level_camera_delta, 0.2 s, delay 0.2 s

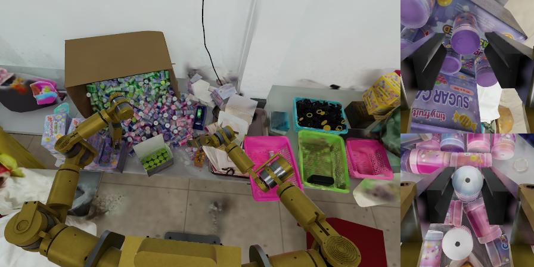R -34 1188 626, -30 84 45, 83 0 55, 26. L -448 1087 523, -30 94 -15, 45 1 -89, 38. Camera 1243, 1 87 49, 100 -2 0

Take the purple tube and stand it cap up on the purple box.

R479413498485508532474 L545433505516503460511
